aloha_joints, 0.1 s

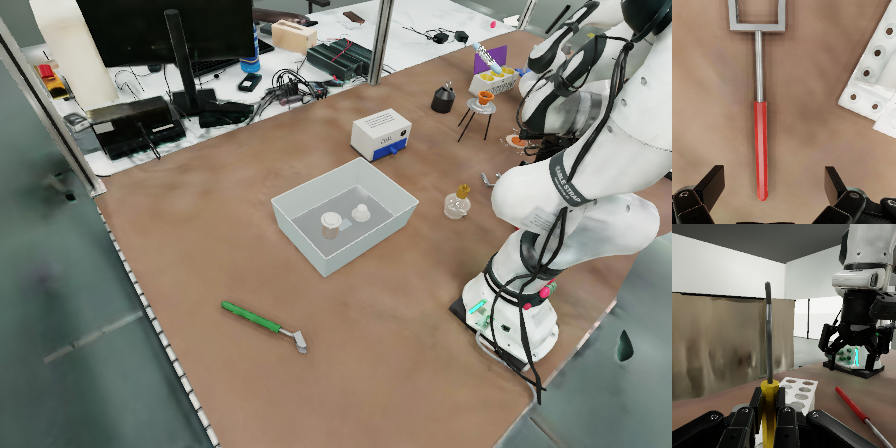R joints -14 51 45 -124 50 107 -150, 211 -91 151, -77 64 4, 64 77 2, 16. L joints -59 -7 -9 -158 -13 146 -22, 131 189 104, -12 2 -99, -55 -83 5, 89. Camera -57 1133 788, 48 -45 -76, -62 -78 7
[-1.034, -0.116, -0.154, -2.760, -0.230, 2.550, -0.381, 1.00, -0.244, 0.883, 0.778, -2.172, 0.865, 1.876, -2.614, 0.18]

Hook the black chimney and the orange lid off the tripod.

[-1.118, -0.198, -0.099, -2.886, -0.145, 2.592, -0.462, 1.00, -0.245, 0.878, 0.778, -2.178, 0.864, 1.877, -2.606, 0.01]
